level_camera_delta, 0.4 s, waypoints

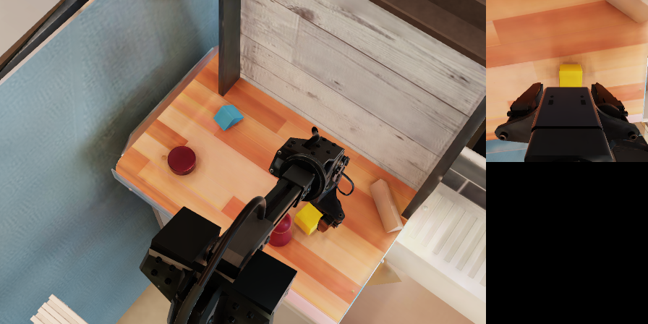R 89 779 281, 0 100 0, 69 0 -72, 56. Camera 842, 0 91 41, 100 0 0

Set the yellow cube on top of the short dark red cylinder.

R504512496499499500500
